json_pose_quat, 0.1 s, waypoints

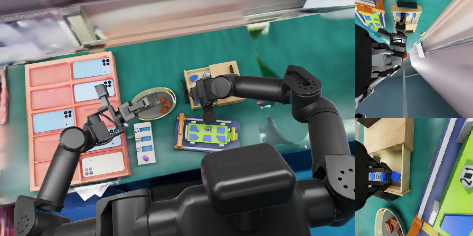R 468 -27 28, 34 3 -94, -9 100 0, 25. L 366 151 305, 32 -95 7, -16 2 99, 37. Camera 65 122 1175, 25 -4 -97, -14 -99 0
{"right": {"position": [0.468, -0.027, 0.028], "rotation": [0.174, -0.046, 0.984, 0.009], "gripper": 0.025}, "left": {"position": [0.366, 0.151, 0.305], "rotation": [0.712, 0.678, 0.060, 0.171], "gripper": 0.037}}

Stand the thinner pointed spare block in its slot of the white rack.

{"right": {"position": [0.467, -0.023, 0.080], "rotation": [0.172, -0.049, 0.984, 0.010], "gripper": 0.012}, "left": {"position": [0.389, 0.167, 0.298], "rotation": [0.589, 0.787, -0.075, 0.168], "gripper": 0.038}}
